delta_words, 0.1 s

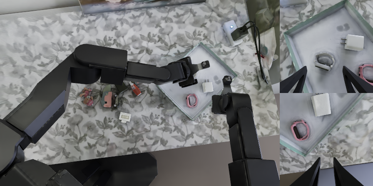R 314 835 87, 1 100 1, 100 -1 -8, 25. L 221 869 243, 55 80 24, 27 10 -96, 69. Camera 947, 0 99 17, 100 0 0

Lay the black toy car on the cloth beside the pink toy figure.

R right 0 open 1 L left 43 up 9 near 9 tipaway 4 cw 14 tipleft 5 close 6
